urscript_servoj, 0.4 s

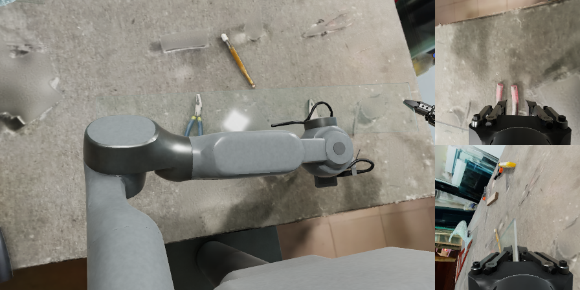R joints 50 -10 -131 73 115 -25 -60, 360 -471 143, 65 66 -38, -5 -46 -89, 10. L joints 9 -85 67 -94 46 3 61, 276 -233 57, 7 -41 -91, 4 91 -41, 33. Camera 178 182 867, 18 -19 -96, -16 -97 16
servoj([0.8752, -0.1787, -2.2885, 1.2812, 1.9993, -0.4372, -1.0410]) # right
rq_move(225) # right
servoj([0.1527, -1.4819, 1.1707, -1.6439, 0.8006, 0.0526, 1.0594]) # left
rq_move(161) # left

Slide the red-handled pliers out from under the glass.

rq_move(242) # right
servoj([0.1570, -1.4856, 1.1730, -1.6439, 0.8036, 0.0501, 1.0558]) # left
rq_move(159) # left
